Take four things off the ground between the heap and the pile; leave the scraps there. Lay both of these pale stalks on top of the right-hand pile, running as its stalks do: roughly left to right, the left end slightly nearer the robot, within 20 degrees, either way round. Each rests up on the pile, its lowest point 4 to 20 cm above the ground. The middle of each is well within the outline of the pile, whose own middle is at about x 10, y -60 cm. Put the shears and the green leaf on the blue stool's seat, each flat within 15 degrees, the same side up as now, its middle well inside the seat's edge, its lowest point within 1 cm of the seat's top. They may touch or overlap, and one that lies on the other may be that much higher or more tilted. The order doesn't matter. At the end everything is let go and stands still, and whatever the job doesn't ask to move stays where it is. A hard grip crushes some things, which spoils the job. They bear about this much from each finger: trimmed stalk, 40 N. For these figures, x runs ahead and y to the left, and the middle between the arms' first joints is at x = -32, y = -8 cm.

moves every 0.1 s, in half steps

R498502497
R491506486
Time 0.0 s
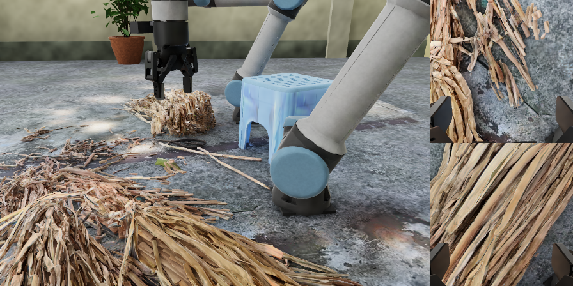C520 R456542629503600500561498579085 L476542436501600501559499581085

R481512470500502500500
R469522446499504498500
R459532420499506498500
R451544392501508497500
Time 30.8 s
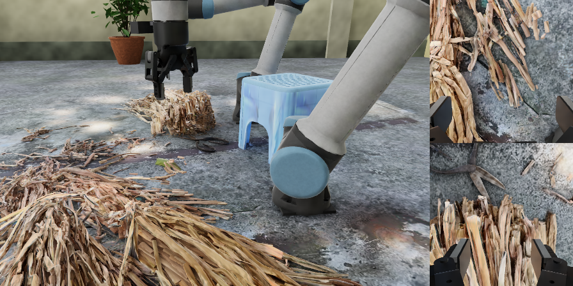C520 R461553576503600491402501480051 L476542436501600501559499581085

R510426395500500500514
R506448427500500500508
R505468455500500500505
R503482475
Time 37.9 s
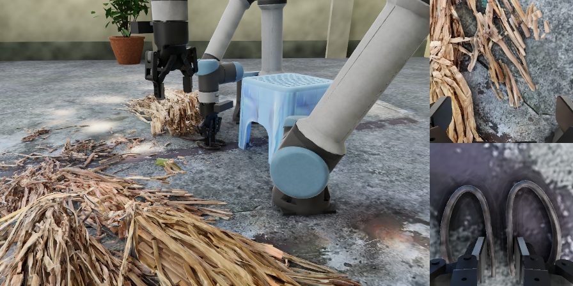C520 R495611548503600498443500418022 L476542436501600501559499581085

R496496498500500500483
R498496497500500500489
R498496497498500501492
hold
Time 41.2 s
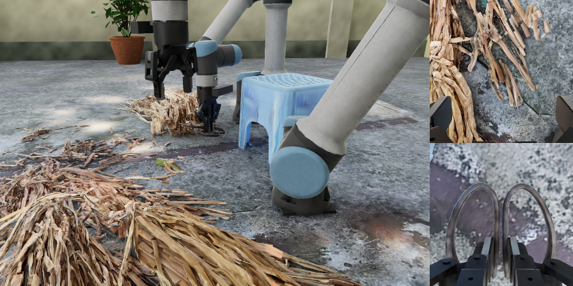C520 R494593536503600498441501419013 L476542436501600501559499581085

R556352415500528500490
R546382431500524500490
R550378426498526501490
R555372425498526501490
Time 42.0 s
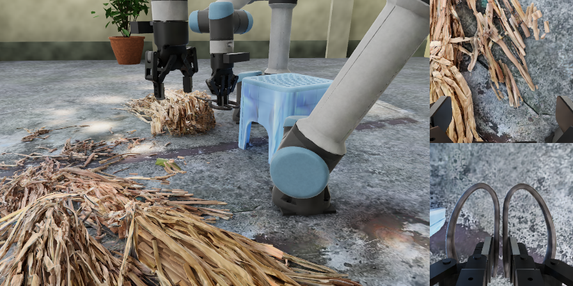C520 R507564518503600498426501433013 L476542436501600501559499581085

R579360457498538501490
R591354469498548501490
R586368483500546500490
R579386495500544500490
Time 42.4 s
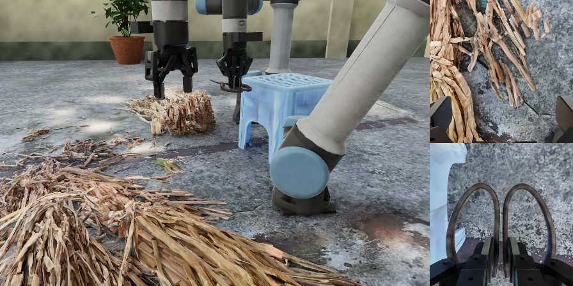C520 R516548514502600497415501447013 L476542436501600501559499581085

R558418502500530500490
R537446503498520501490
R521466503498510501490
R510480501
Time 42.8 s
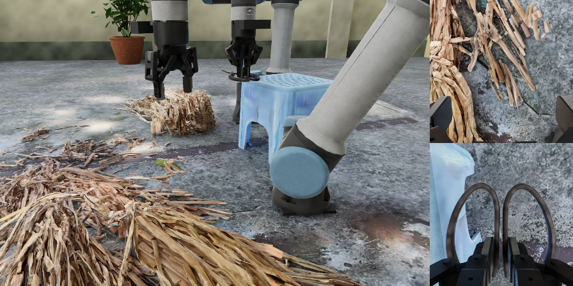C520 R522541514502600497410501456013 L476542436501600501559499581085

R506486501
R503490501
R503492501
R502494499
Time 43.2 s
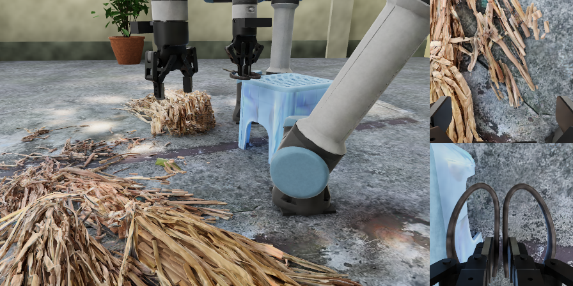C520 R522540514502600497410500457013 L476542436501600501559499581085

hold
hold
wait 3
R523502502
R581502508
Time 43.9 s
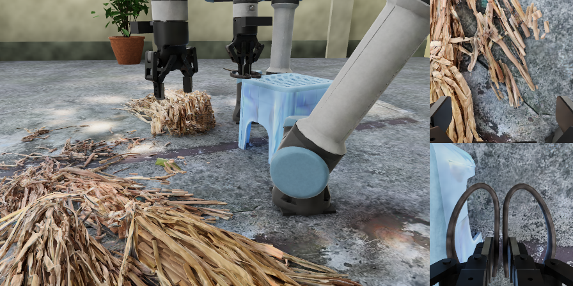C520 R523539514502600496410500456013 L476542436501600501559499581085

R654502519
R715502537
R739502553
R710504557
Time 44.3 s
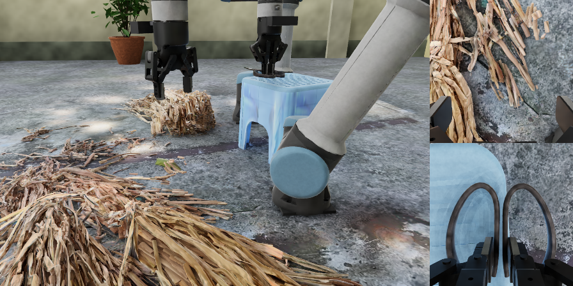C520 R545539517502600496410500456013 L476542436501600501559499581085

R649504546
R591504532
R548504520
R524504511
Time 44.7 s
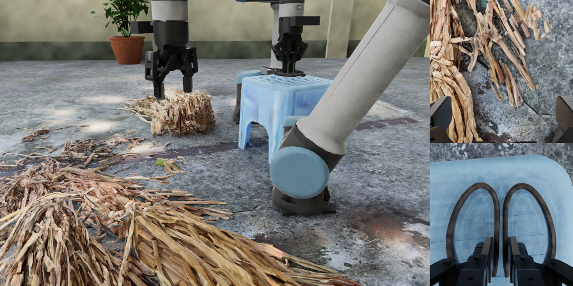C520 R559539521502600496410500456013 L476542436501600501559499581085

R510504505
R505504504
hold
hold
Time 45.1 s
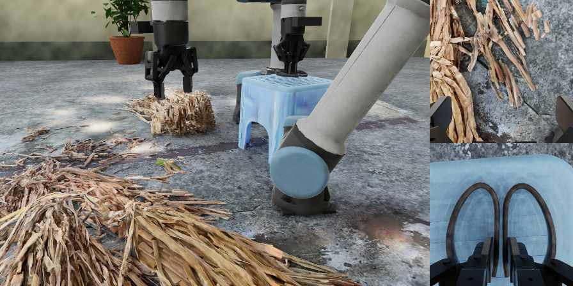C520 R561540522502600497410500456013 L476542436501600501559499581085

R494500499
R496500498
R496500498
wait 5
R500506500
R500514500
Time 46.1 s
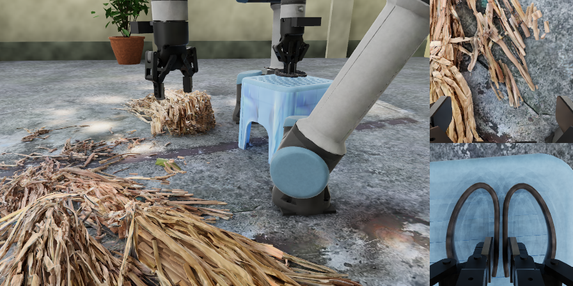C520 R560540522502600496410500456013 L476542436501600501559499581085

R500520500
R500526500
R500526500
R500526500
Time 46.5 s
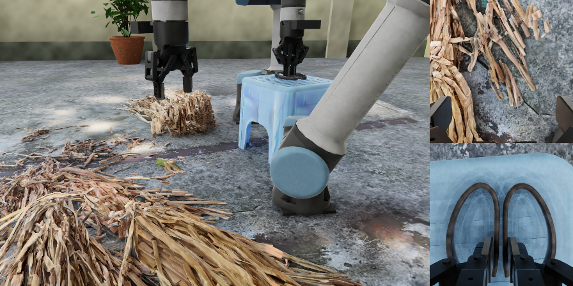C520 R560542522502600496410500456013 L476542436501600501559499581085

R500520500501500502514
R501516502503500501514
R501510502503500501514
R501506502502500499514
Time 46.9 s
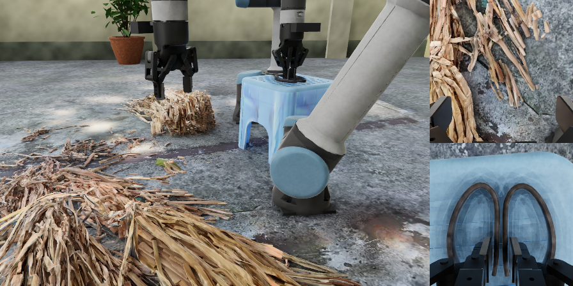C520 R560544522502600496410500456016 L476542436501600501559499581085

R501486502500500500511
R501466502
R488446500500496500509
R477430498501492502509
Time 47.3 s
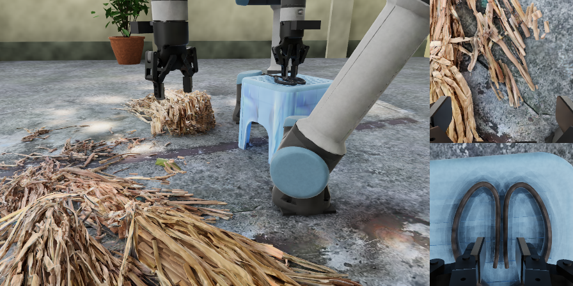C520 R560541522502600497410500456027 L476542436501600501559499581085

R456422494503482501526
R437420490504474502526
R435430491503474501527
R440442491503474501524
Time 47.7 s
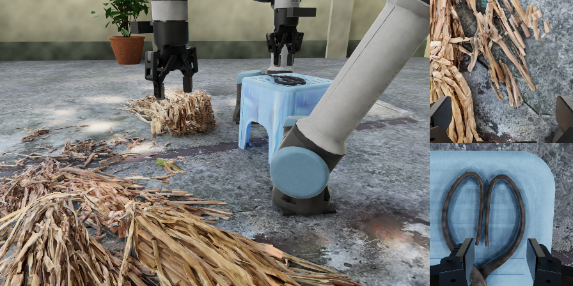C520 R554533521501600498414500450045 L476542436501600501559499581085

R455460493501482502515
R472474496501488502508
R485486498501494502500
R492492498
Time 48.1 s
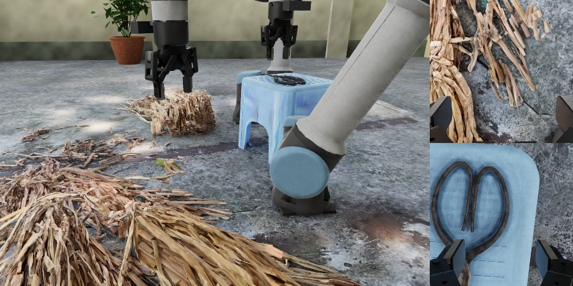C520 R549528520501600498418500443059 L476542436501600501559499581085

R496496498
hold
hold
hold
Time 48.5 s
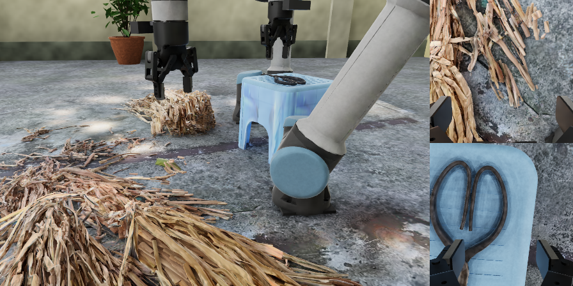C520 R549528520500600499418500443060 L476542436501600501559499581085

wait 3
R484514486
R435552446500498500500
R361610399500494500500
R274682358500492500500
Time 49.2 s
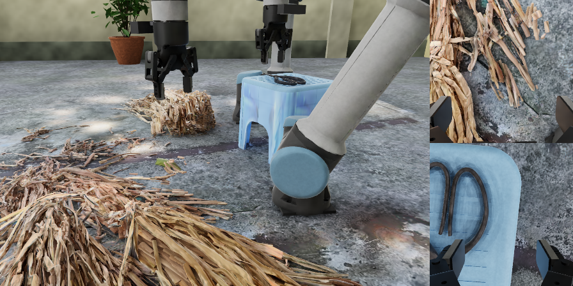C520 R542533514500600499418500442060 L476542436501600501559499581085

R298664381500492500500
R344628416
R297668422500492500500
R344632447
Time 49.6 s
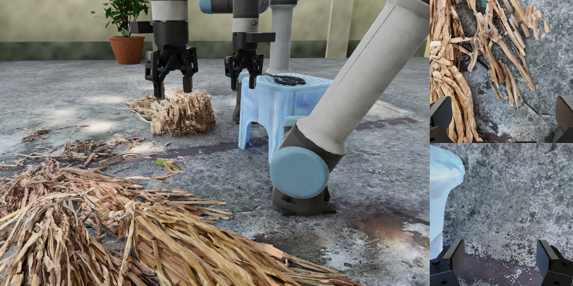C520 R521549502500600499420499440060 L476542436501600501559499581085

R268698447502492499500
R315660465502494499500
R260712483503492501500
R317666494
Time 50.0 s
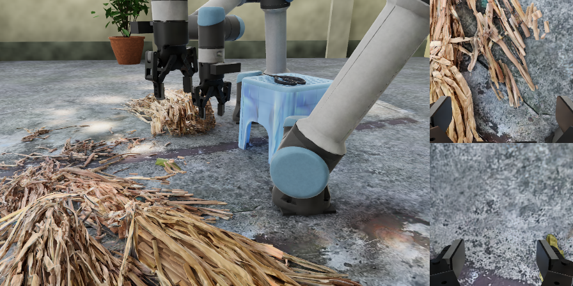C520 R497570496500600499422500438060 L476542436501600501559499581085

R286700516500494500500
R342652519
R336662532500494500500
R366638535
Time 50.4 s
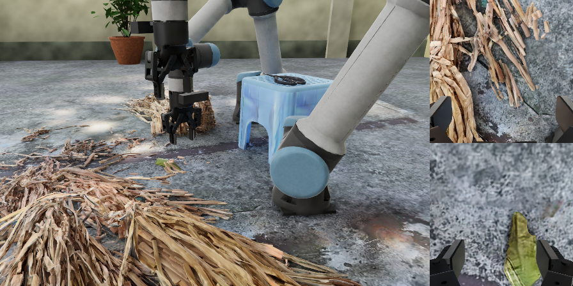C520 R471593497500600499423500436060 L476542436501600501559499581085

R403602530
R438568522
R469540515
R486522509
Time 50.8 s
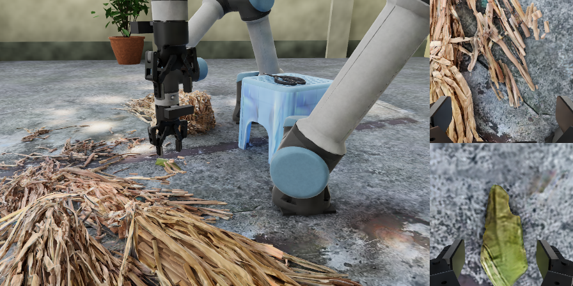C520 R462602500500600499424500435060 L476542436501600501559499581085

R494512506
R499508503
R501504502
R501502502
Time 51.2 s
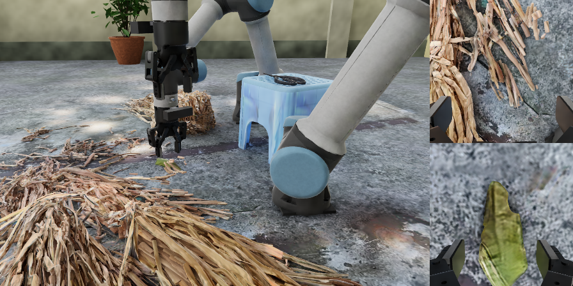C520 R461603500500600500424500435060 L476542436501600501559499581085

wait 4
R501510497
R500522496
R500528496
R500534496
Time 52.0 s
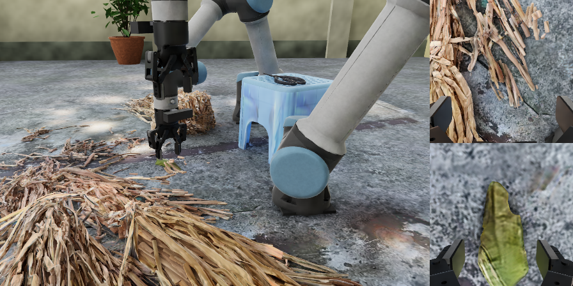C520 R461605500500600500424500435060 L476542436501600501559499581085

R501536497
R501536497
R502532499
R502526499
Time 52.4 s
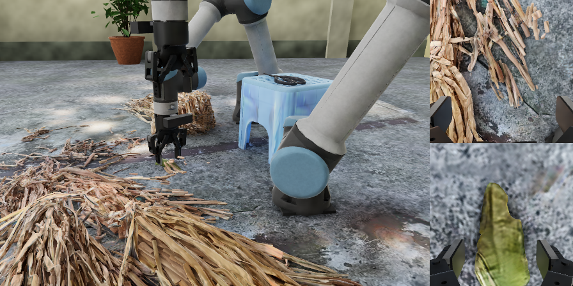C520 R461609500500600500424500435060 L476542436501600501559499581085

R502520499
R502514499
R502510499
R502508499502500499470
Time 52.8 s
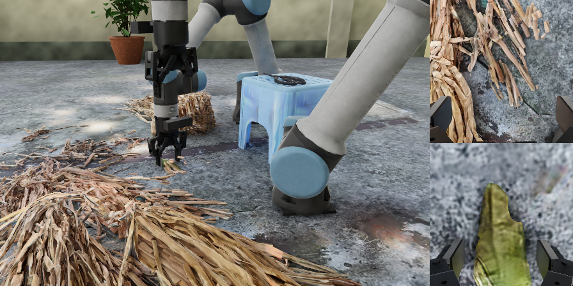C520 R461611500500600500424500435060 L476542436501600501559499581085

R502506499502500499470
R502504499500500500470
hold
R499498498500500500479
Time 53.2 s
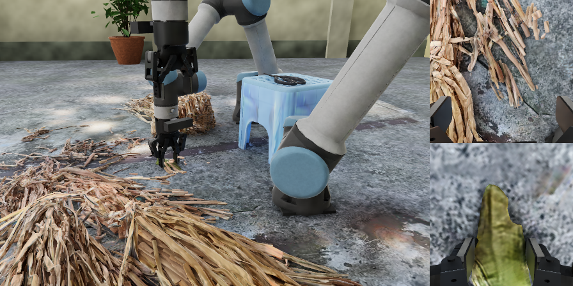C520 R461612500500600500424500435043 L476542436501600501559499581085

R500494500500500500487
R500494500500500500487
R500494500500500500487
R500494500
R500494500
R500494500
R500494500
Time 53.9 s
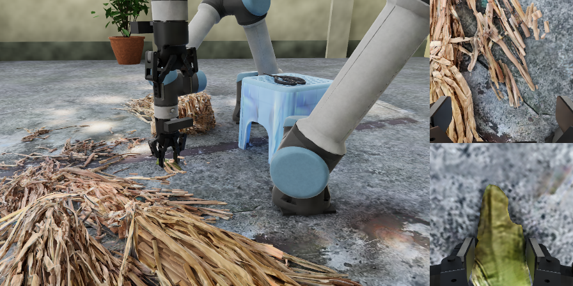C520 R461612500500600500424501435043 L476542436501600501559499581085

R502472499
R502450499
R521428492498498501490
R539412487500496500490
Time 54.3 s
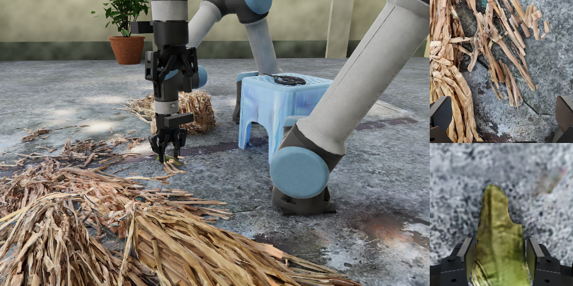C520 R462607500500600500424500434043 L476542436501600501559499581085

R576400478500492500490
R608392470500490500490
R632386469500486500490
R608412477498488501490
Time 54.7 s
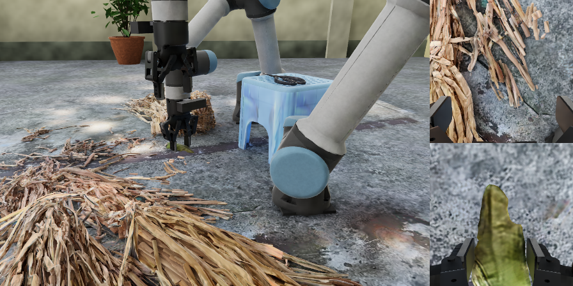C520 R473594497501600501427501432043 L476542436501600501559499581085

R615408480498488501490
R617402495498488501490
R628388505500486500490
R634376525500486500490
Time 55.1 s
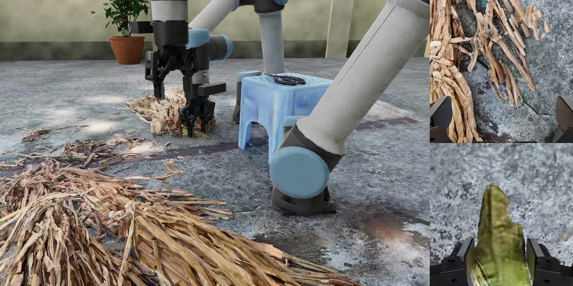C520 R488582496500600500431500428043 L476542436501600501559499581085

R603402525500490500490
R603400537500490500490
R601396548500490500490
R610384558500488500490
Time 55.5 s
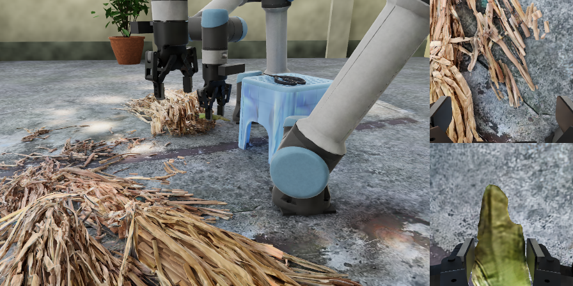C520 R501569499500600500434500425043 L476542436501600501559499581085

R616372569500488500490
R592402556500490500490
R592398560500490500490
R595396561500490500490
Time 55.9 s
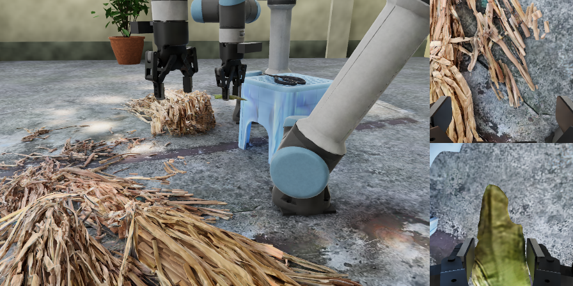C520 R513555507500600500438500422043 L476542436501600501559499581085

R604384567502490499490
R598390561500490500490
R586400554500490500490
R559430538500494500490
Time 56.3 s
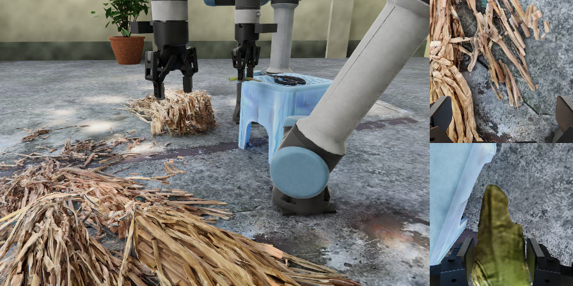C520 R525542514500600500441500419043 L476542436501600501559499581085

R538456523
R520476513
R510488505
R504494502
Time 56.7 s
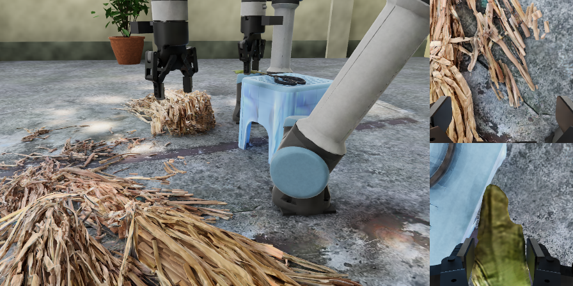C520 R528538516500600500442500419043 L476542436501600501559499581085

hold
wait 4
R530502510500494500490
R607502542500482500490
R696508590500468500490
